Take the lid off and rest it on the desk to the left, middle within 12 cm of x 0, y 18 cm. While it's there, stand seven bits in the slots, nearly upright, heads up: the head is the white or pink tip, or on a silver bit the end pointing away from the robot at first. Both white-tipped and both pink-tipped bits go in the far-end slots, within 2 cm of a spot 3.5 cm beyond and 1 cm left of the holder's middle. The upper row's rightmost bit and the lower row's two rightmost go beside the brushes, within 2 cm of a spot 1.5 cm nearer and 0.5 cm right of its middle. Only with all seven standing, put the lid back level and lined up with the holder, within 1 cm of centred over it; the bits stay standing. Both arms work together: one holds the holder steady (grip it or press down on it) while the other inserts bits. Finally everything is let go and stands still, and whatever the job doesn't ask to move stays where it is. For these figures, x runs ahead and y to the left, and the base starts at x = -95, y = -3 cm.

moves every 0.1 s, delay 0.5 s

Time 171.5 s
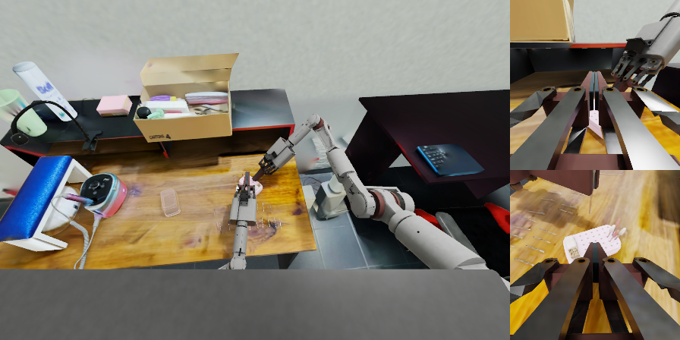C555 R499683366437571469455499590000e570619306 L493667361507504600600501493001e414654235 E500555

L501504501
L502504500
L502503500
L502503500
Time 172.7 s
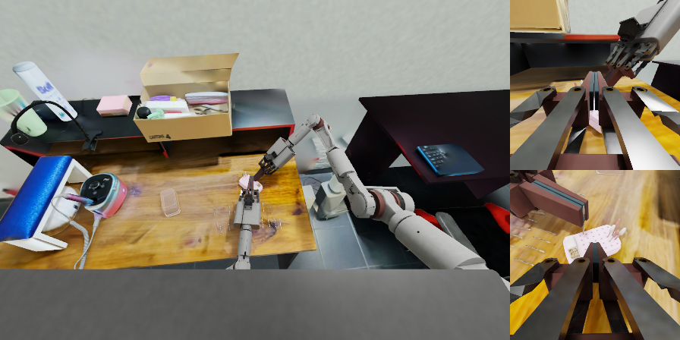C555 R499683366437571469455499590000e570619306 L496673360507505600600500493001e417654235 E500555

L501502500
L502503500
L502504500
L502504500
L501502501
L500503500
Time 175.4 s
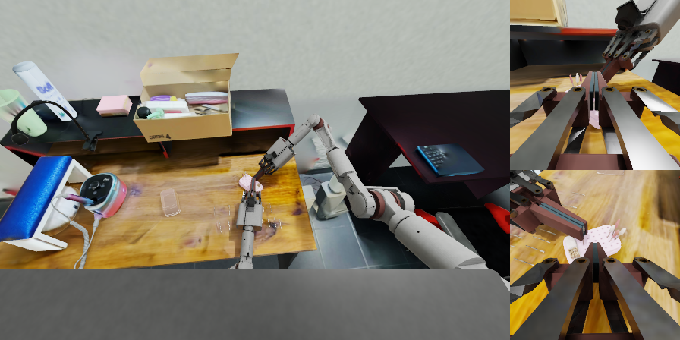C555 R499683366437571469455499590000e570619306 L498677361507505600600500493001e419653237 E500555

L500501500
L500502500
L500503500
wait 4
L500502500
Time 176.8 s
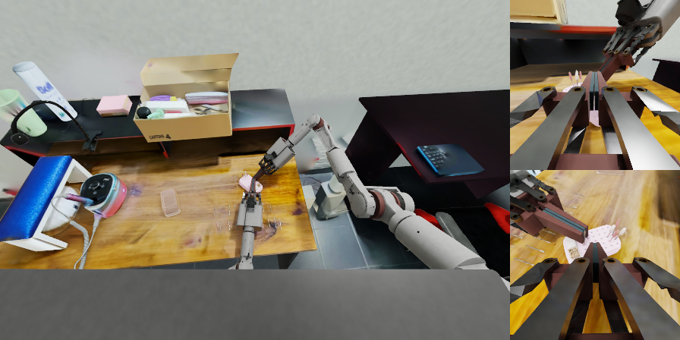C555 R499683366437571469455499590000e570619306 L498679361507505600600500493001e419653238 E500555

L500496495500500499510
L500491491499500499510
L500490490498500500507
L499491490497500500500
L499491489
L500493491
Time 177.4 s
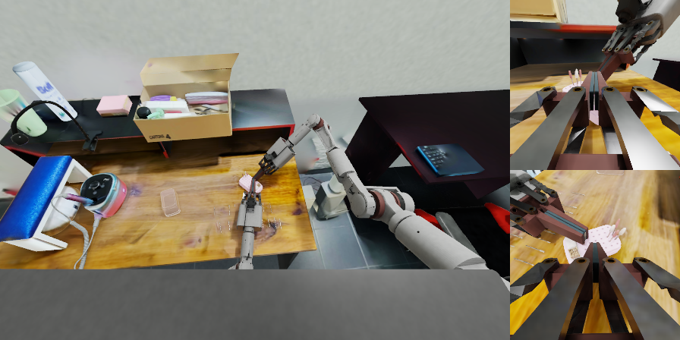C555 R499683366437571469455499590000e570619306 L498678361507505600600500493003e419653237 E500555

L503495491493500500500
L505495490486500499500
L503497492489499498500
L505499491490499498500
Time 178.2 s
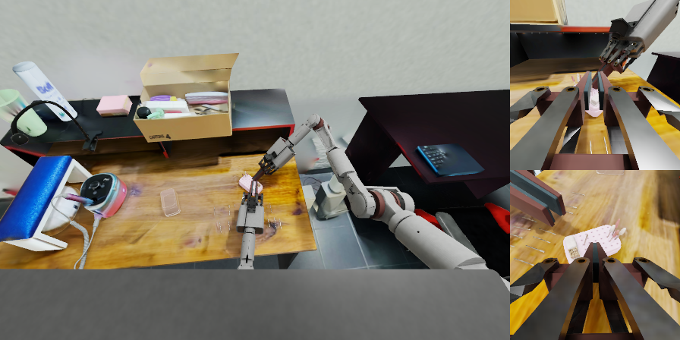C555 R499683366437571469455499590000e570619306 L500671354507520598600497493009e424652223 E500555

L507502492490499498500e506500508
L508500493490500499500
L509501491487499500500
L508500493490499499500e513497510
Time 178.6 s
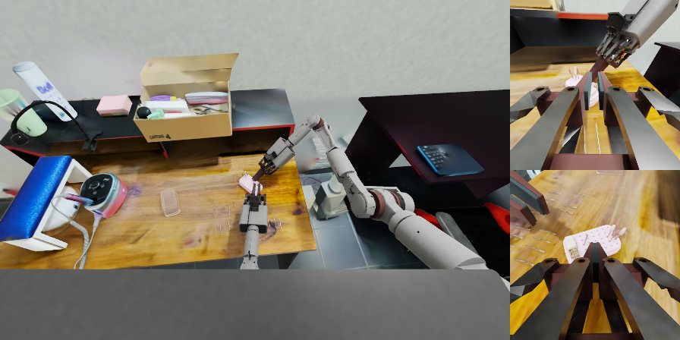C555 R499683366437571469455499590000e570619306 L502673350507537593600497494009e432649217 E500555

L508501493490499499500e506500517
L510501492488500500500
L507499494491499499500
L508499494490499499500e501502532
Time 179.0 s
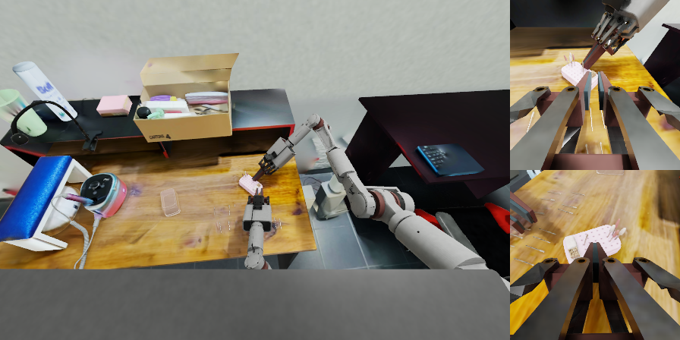C555 R499683366437571469455499590000e570619306 L505673346505553585600495497009e438648218 E500555

L509502491487499500500e500502544
L508498496491500500500
L508498496491500500500
L509501492488499500500
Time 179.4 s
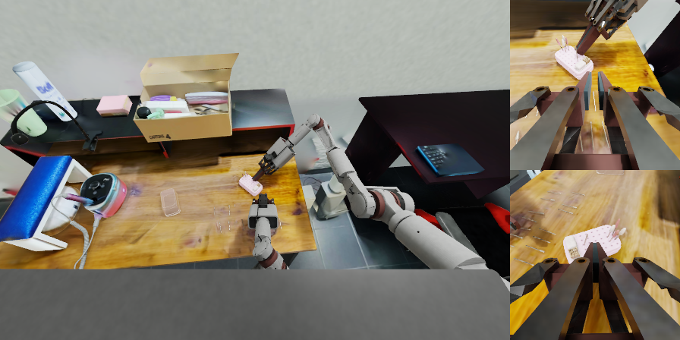C555 R499683366437571469455499590000e570619306 L508675342505566575600494499009e443646225 E500555

L507499496491499500500
L508499496491499500500
L509501492488499500500
L507499496491499500500
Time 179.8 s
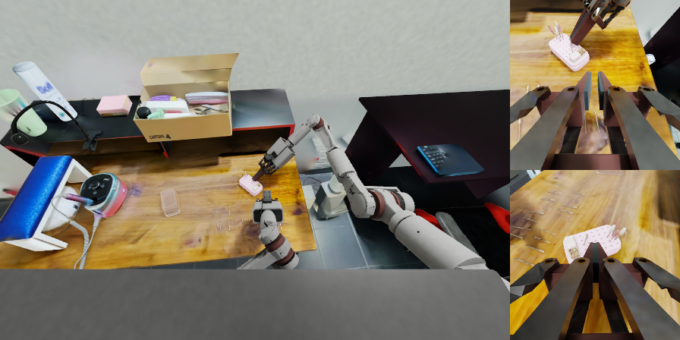C555 R499683366437571469455499590000e570619306 L511677338504577563600494501009e444646237 E500555

L507499496491499500500
L508501492488499501500
L506499497491499501500
L506500496491499500500
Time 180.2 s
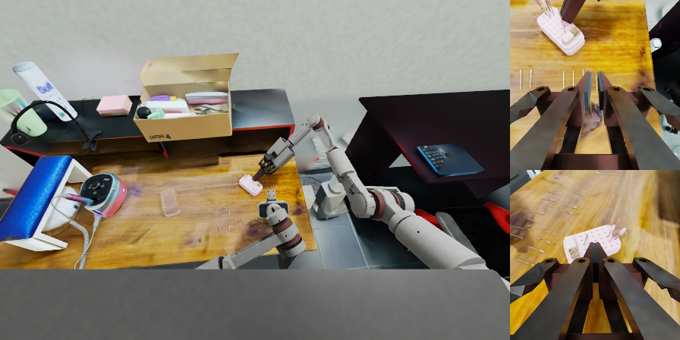C555 R499683366437571469455499590000e570619306 L515678334503588546600494504009e444643256 E500555

L507502493489499500500
L506501495490499501500
L505502495491499501500
L505503497492499501500
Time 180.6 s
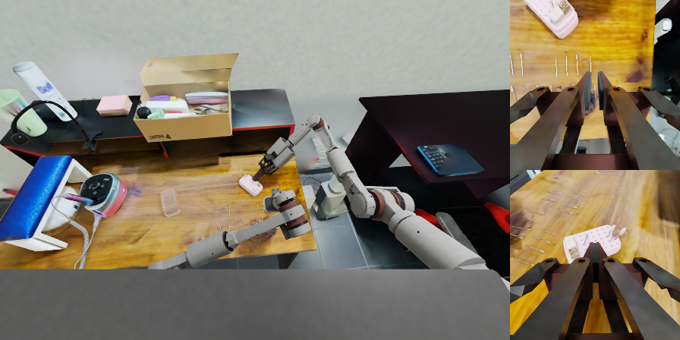C555 R499683366437571469455499590000e570619306 L518678331502595532600495507009e444638272 E500555

L505503496492499500500
L503503497493500500500
L502504499496500501500
L501505501498499501500
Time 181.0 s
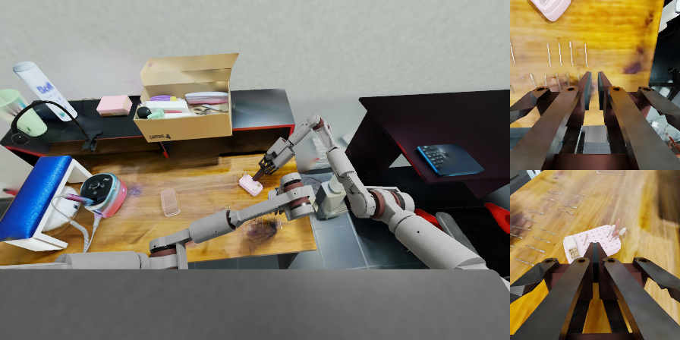C555 R499683366437571469455499590000e570619306 L521680327501599516600497510009e444632284 E500555

L500504501
L500504499499500500500
L500505499498500500500
L500505499
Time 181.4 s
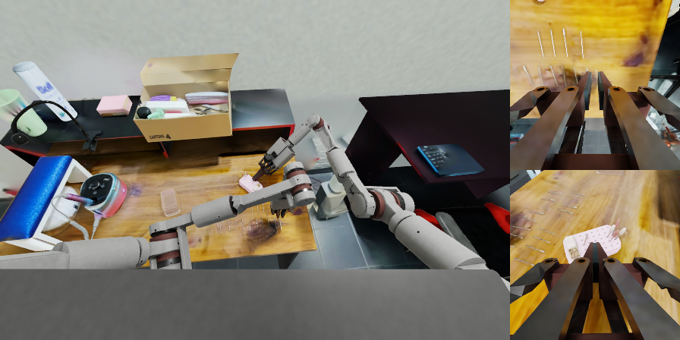C555 R499683366437571469455499590000e570619306 L523682325501600506599499511009e444627290 E500555

L500504500
L500504500498500500500
L500504499
L500504500
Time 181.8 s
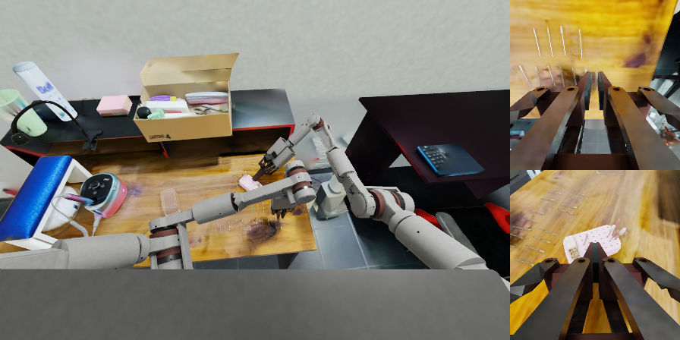C555 R499683366437571469455499590000e570619306 L523684325500600504599499511009e444626292 E500555

L500504499499500500500
L500504499
L500505500498500500500
L500504500
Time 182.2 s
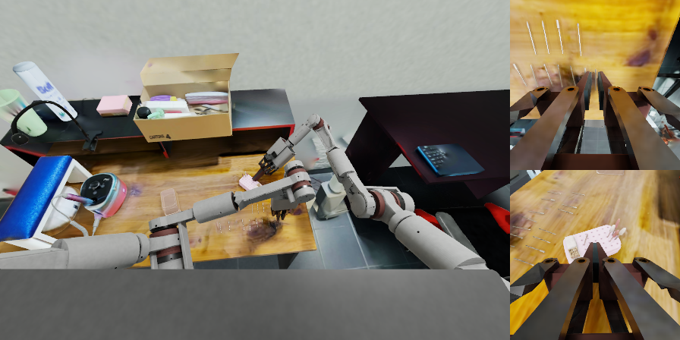C555 R499683366437571469455499590000e570619306 L523685325500600502599500511009e444626292 E500555

hold
hold
hold
hold
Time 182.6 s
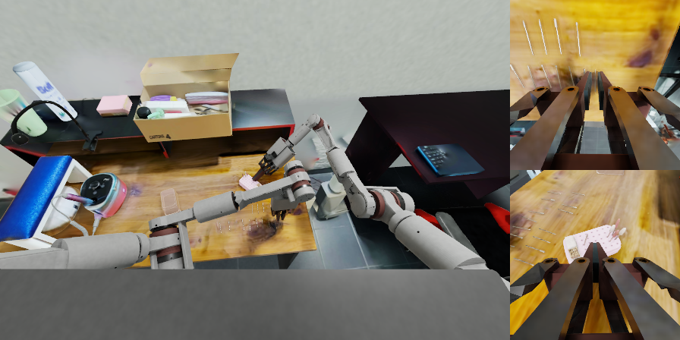C555 R499683366437571469455499590000e570619306 L523687324500600500599500511009e444626292 E500555

L500502500
L501503501
L501504501
L500504501
L500504501
L500503501
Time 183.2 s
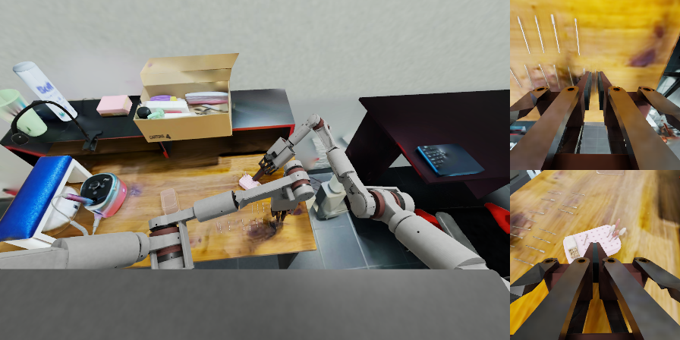C555 R499683366437571469455499590000e570619306 L523688325500600500599500512009e444625292 E500555

L500503500
L500504500
L500504500
L500504499
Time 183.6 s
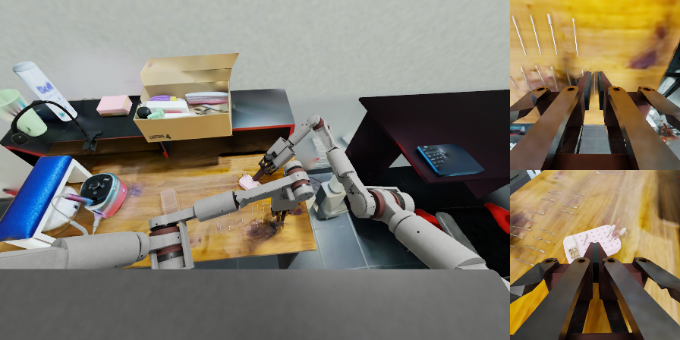C555 R499683366437571469455499590000e570619306 L524689325500600500599500512009e444625292 E500555

L500504499
L500503500
hold
hold
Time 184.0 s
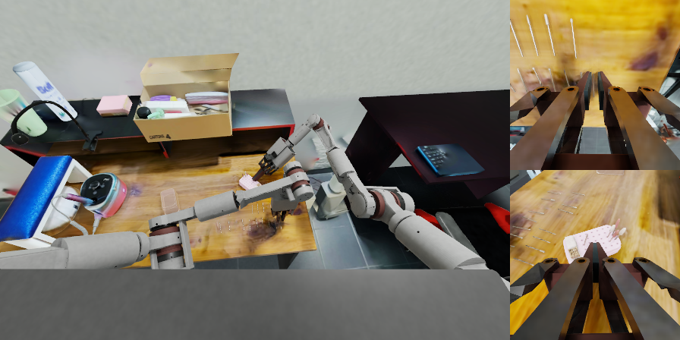C555 R499683366437571469455499590000e570619306 L524690326501600500599499512009e444625292 E500555

hold
hold
L500500500500500500495
L500500500500500500495
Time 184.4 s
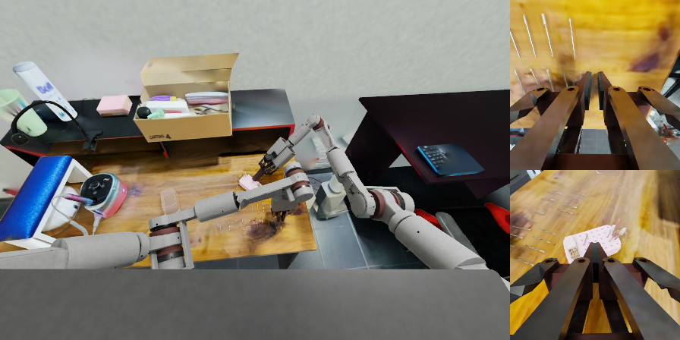C555 R499683366437571469455499590000e570619306 L524691326501600500599499512009e444625292 E500555

L500500500500500500495
hold
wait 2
L500500500504500501500
L500499499509500501500
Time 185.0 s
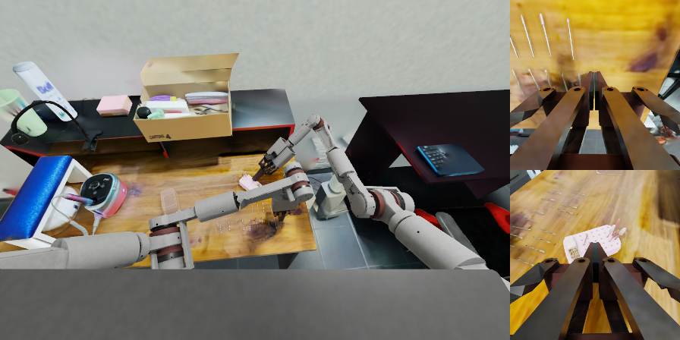C555 R499683366437571469455499590000e570619306 L524691326501600500599499512001e444625292 E500555

L500499498510500501500e502515479
L500500497510500501500e503510470
L501496496505500500500
L501490495
L500487500
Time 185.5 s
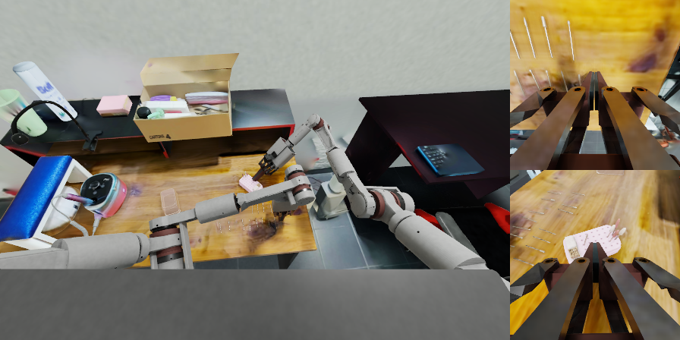C555 R499683366437571469455499590000e570618306 L525691326500600507599499511001e445627290 E500555

L501486501
L501491501
L501497501
hold
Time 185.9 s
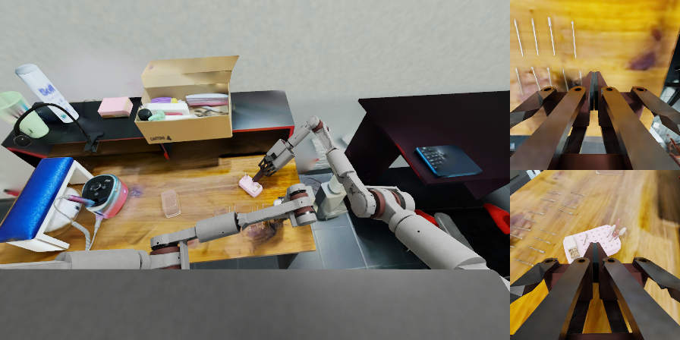C555 R499686366437571469456500590000e570618306 L524693325499599515599499512001e445632283 E500555

hold
hold
L497496504501500500500
L493492507
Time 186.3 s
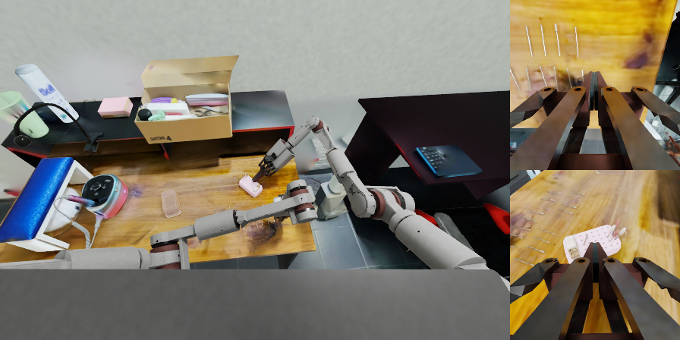C555 R499686366437571469456500590000e570618306 L524689325500599515599498511001e445631284 E500555

L491491508502500500500
L492492508e500506490
L493493507505501500500e499510485
L494494505508501499500
L494494506510502499500
L492495507510501500500e496515476
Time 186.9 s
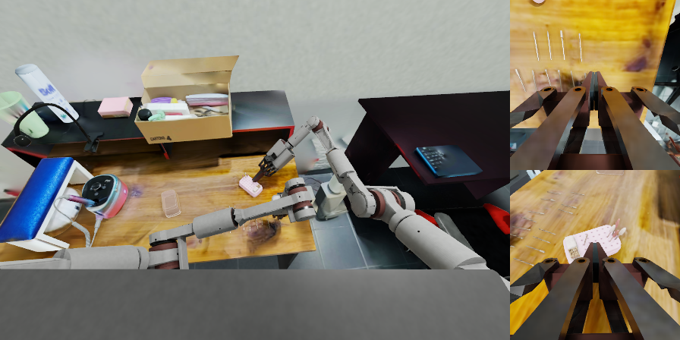C555 R499686366437571469456500590000e570618306 L522687326500599516599498511001e444631285 E500555

L493495505509501500500
L493496504509501499500
L492495506510501499500
L492497505509501500500
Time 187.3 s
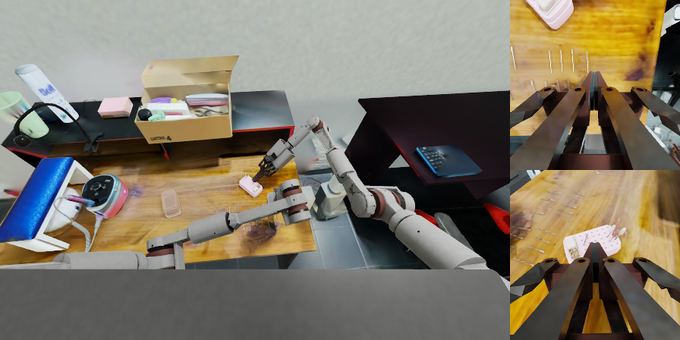C555 R499686366437571469456500590000e570618306 L518682332500596529599497509001e442635280 E500555

L492497506509501500500
L492497506509502500500
L492497506509502500500
L492498506509501500500
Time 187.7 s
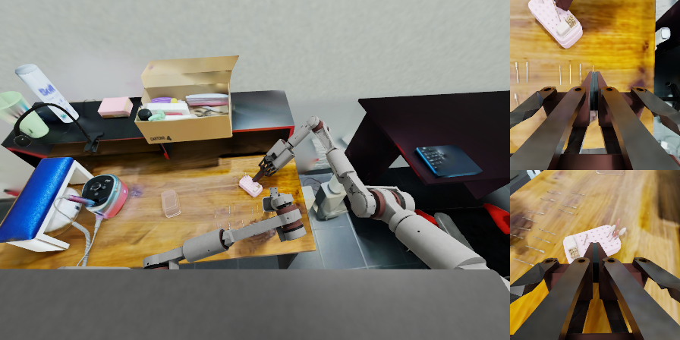C555 R499686366437571469456500590000e570618306 L515680335502590543600495507001e440641270 E500555

L492497506509501500500e493508474
L491497506509501500500e492508475
L491498505509500500500
L491498506510501501500
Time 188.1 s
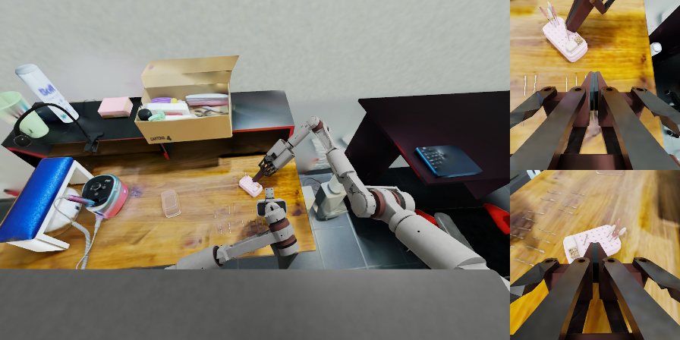C555 R499686366437571469456500590000e570618306 L512678339503583556600494504001e437646260 E500555

L491497507510501501500e489506478
L491498506509501500500e491505475
L491499506509501500500
L490498507510501501500
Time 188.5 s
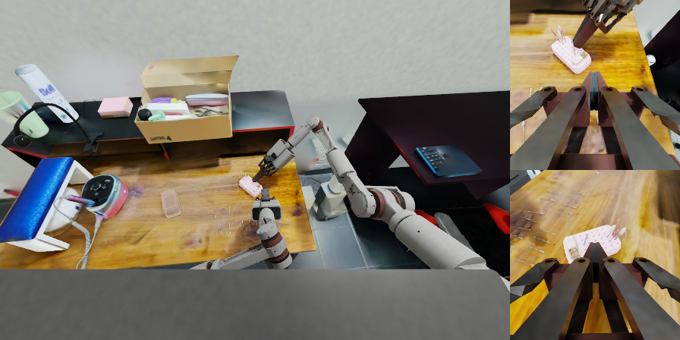C555 R499686366437571469456500590000e570618306 L508676342504574568600494502001e433649251 E500555

L491497507510501501500e490503478
L491496507510501500500e495503472
L491499505508500500500
L491498506509501501500
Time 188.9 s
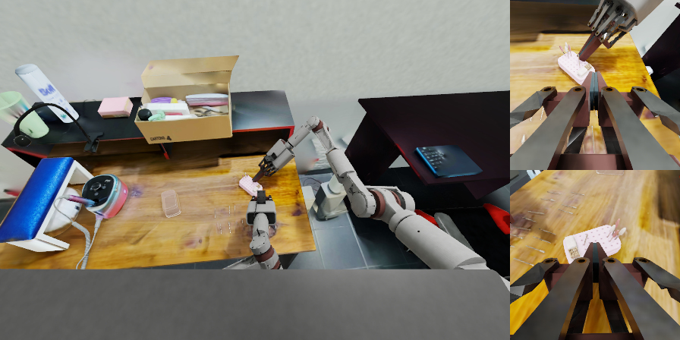C555 R499686366437571469456500590000e570618306 L505674345505562578600493499001e428651243 E500555

L491497508510501501500e491501482
L491497508510501501500e497500476
L490500505509500501500
L490498507510500501500
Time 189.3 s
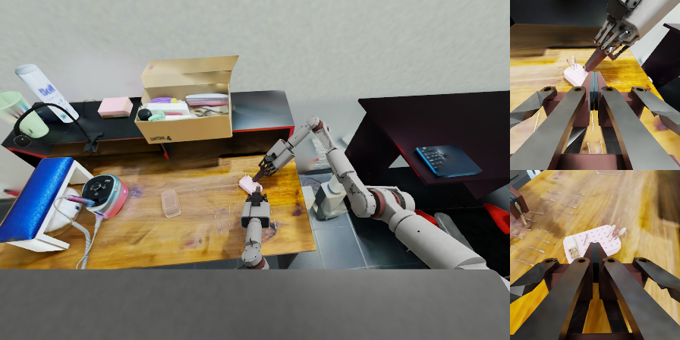C555 R499686366437571469456500590000e570618306 L502673348506550586600494497001e423653237 E500555

L491497507510501501500e492500492
L491496508510501501500e495500489
L490499507509500500500
L491498508509500501500
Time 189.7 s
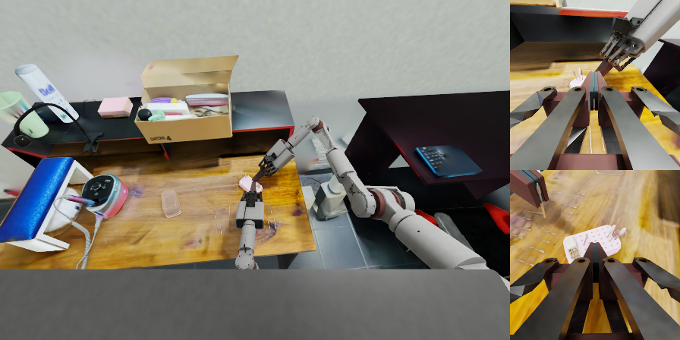C555 R499686366437571469456500590000e570618306 L498671352507535593600495494001e418654232 E500555

L492496509510500501500e493500502
L492496508510500501500e496500500
L494500504505500501500
L497500505503500501500
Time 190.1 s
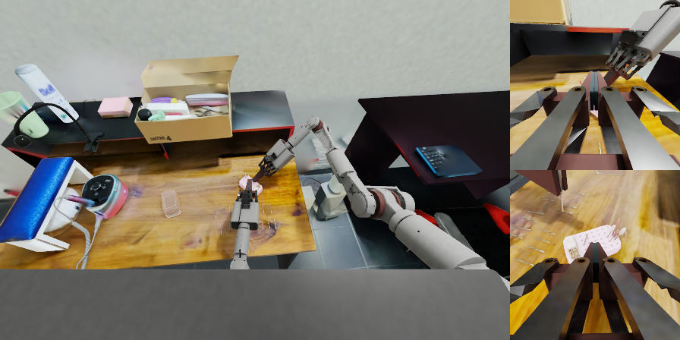C555 R499686366437571469456500590000e570618306 L495670354507521597600496493001e414654231 E500555

L496501507504500500500
L496501508504501500500e500499500
L496501507e503499496
L497504504
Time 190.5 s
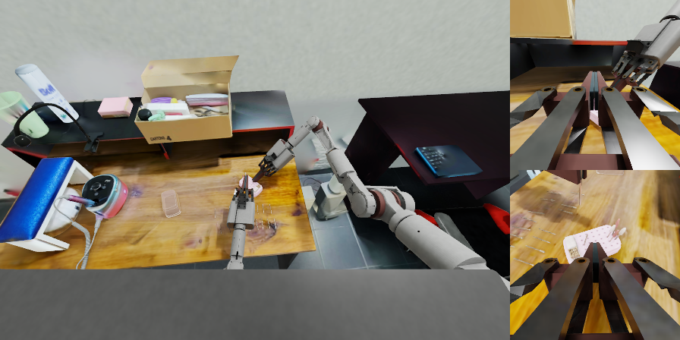C555 R499686366437571469456500590000e570618306 L491668358507509599600498493001e411654232 E500555

L502505501
L503504501
L503504500
L502504500
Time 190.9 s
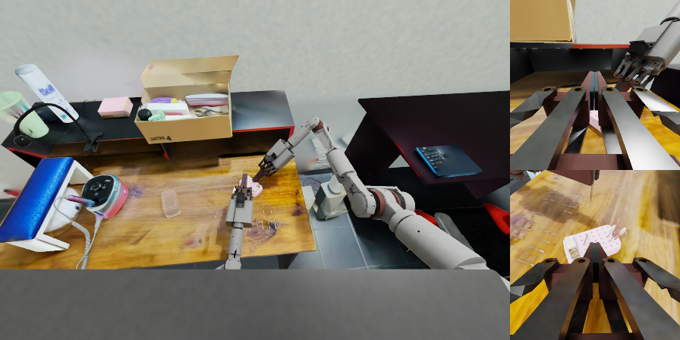C555 R499686366437571469456500590000e570618306 L489669362507504600600500493001e410654234 E500555

L502504500
L502503500e506499497
L502503501e507499497
L501504501
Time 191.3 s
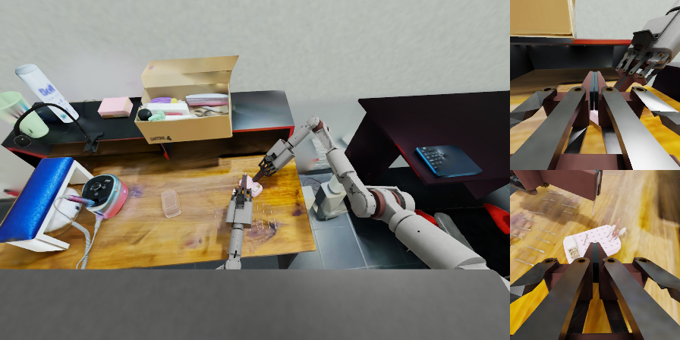C555 R499686366437571469456500590000e570618306 L490672361508505600600500492001e411654234 E500555

L502504500
L502503500
L502503501
L502503500
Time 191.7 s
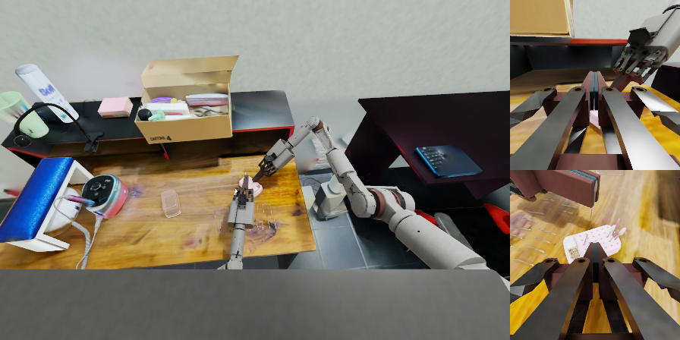C555 R499686366437571469456500590000e570618306 L492672361508504600600499492001e413654234 E500555

L502503500
L502502500
hold
hold
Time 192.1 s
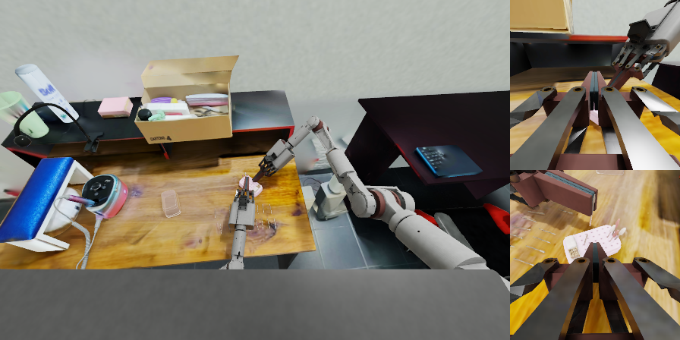C555 R499686366437571469456500590000e570618306 L492675361508505600600499492001e414654234 E500555

hold
hold
L502501500
L503502501
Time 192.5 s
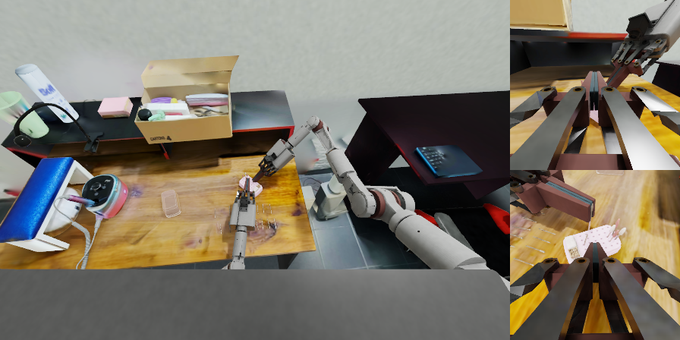C555 R499686366437571469456500590000e570618306 L493676361508505600600499492001e414654234 E500555

L503502501
L502502500
L501503500
L501503500
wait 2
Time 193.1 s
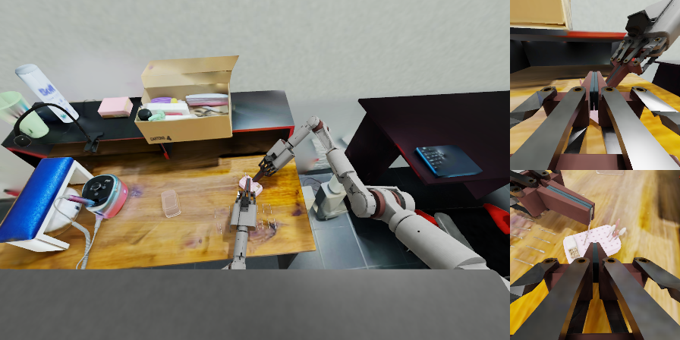C555 R499686366437571469456500590000e570618306 L494677361508505600600499492001e415654235 E500555

hold
hold
L500500500
L501501500
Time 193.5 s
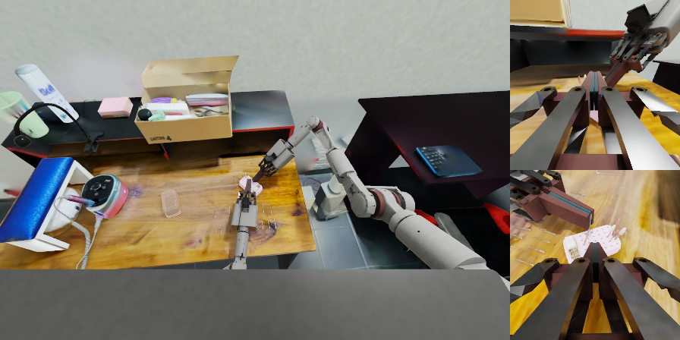C555 R499686366437571469456500590000e570618306 L494678361508505600600499492001e416654235 E500555

hold
L501501501
hold
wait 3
L500501499
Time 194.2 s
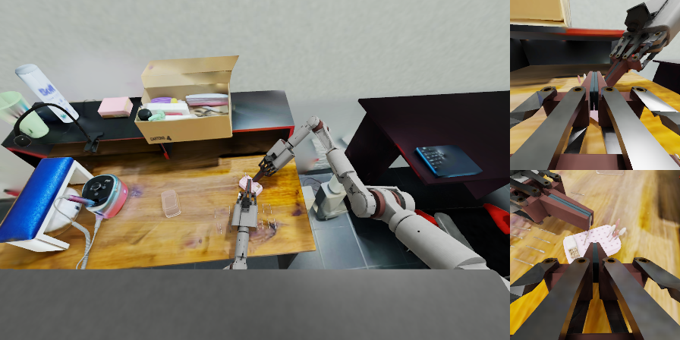C555 R499686366437571469456500590000e570618306 L494679361508505600600499492001e416654236 E500555

hold
hold
hold
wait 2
L501501500
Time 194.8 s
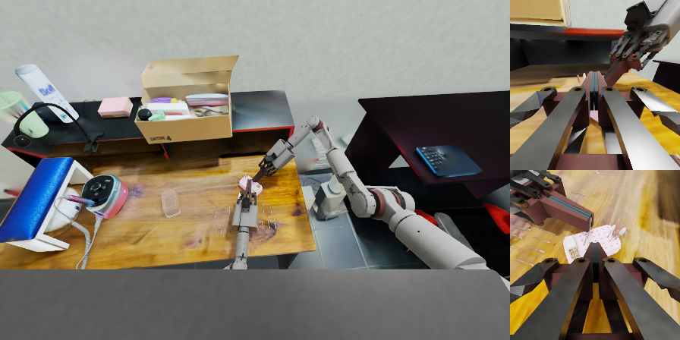C555 R499686366437571469456500590000e570618306 L494679361508505600600499492001e416654236 E500555

hold
hold
hold
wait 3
L501499501
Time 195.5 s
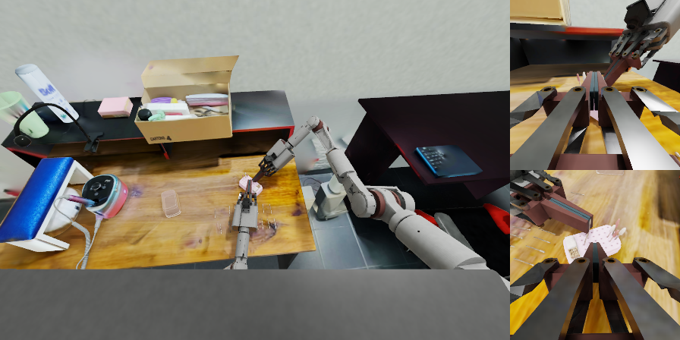C555 R499686366437571469456500590000e570618306 L495679361508505600600499492001e416654236 E500555

L500501501
L500503500
L500502500
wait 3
L500502500
L500503500
L500503500
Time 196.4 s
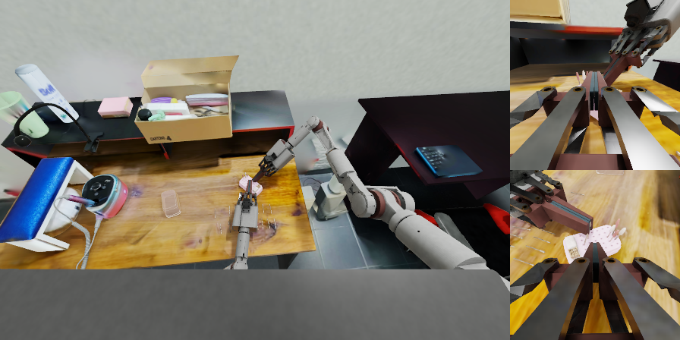C555 R499686366437571469456500590000e570618306 L495680361508505600600499492001e416654237 E500555

hold
hold
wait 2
L500495496500500500511
L500491492499499500511
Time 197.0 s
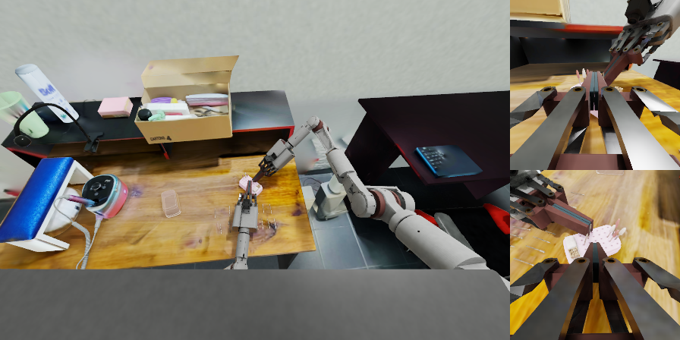C555 R499686366437571469456500590000e570618306 L494681361508505600600500492001e416654237 E500555

L500491490498500500508
L500491489497500500500
L499490490
L499493492
L503494491492500499500
L505495489486500499500
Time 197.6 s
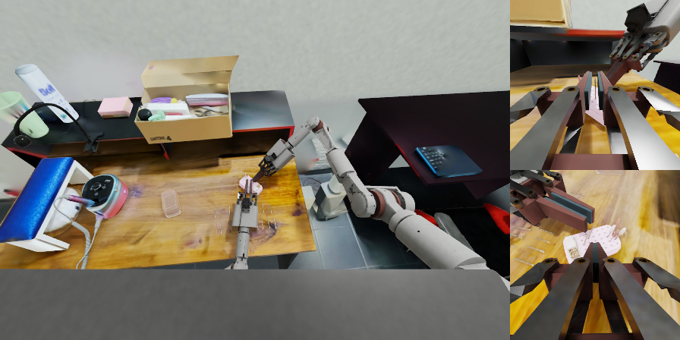C555 R499686366437571469456500590000e570618306 L495677359507505600600499493010e416654234 E500555

L503497491490499498500
L505499491490499498500
L507501489486500499500
L506499492490499498500e513496492
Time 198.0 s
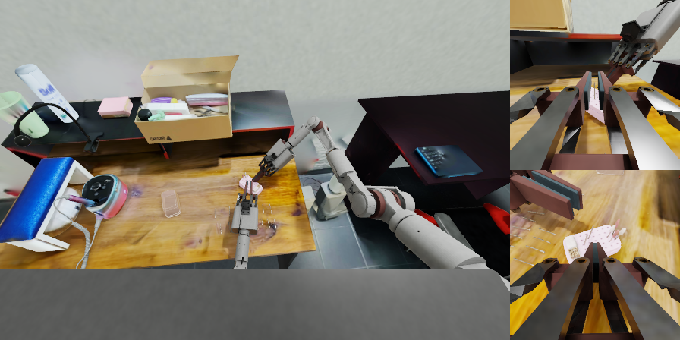C555 R499686366437571469456500590000e570618306 L494675356507512599600500493010e418653227 E500555

L506501492490499498500e511497500
L509502491487500500500
L508500493490499499500
L508501492489499498500e513497506
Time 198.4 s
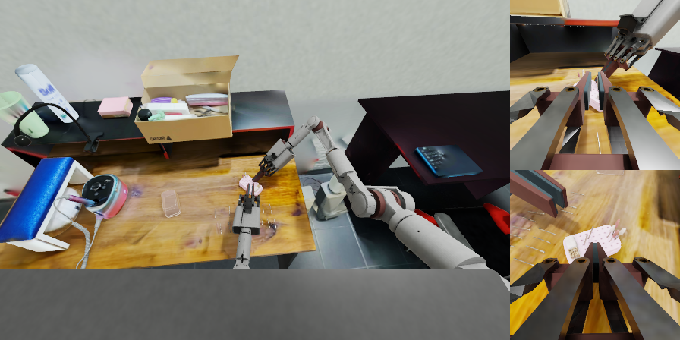C555 R499686366437571469456500590000e570618306 L497674351507530595600497493010e425651218 E500555

L509503491486499499500e514497511
L508499494491499499500
L508499494491499499500
L508503490486499500500e516496516
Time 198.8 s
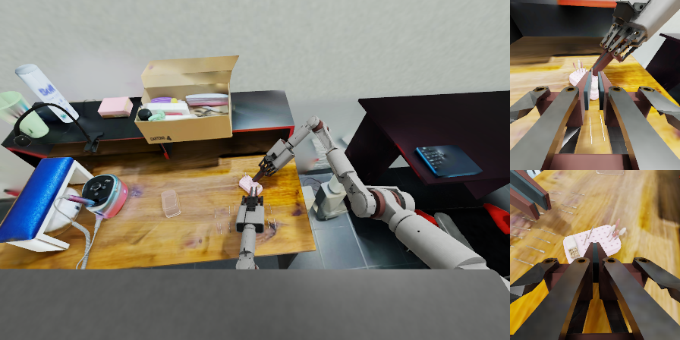C555 R499686366437571469456500590000e570618306 L500674349506543590600495495010e431649216 E500555

L508500493490499499500e506501521
L509498496491500499500
L509501492487499499500
L508499495491498499500e502501532
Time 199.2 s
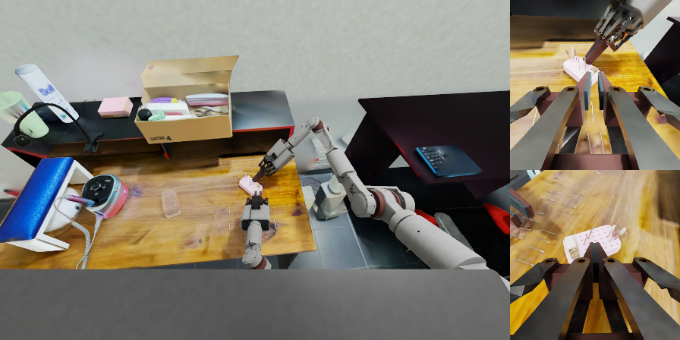C555 R499686366437571469456500590000e570618306 L503677344505559580600494498010e439647219 E500555

L508499495491499500500e498501538
L509501492487499500500
L507498497491499500500
L506498496491499500500
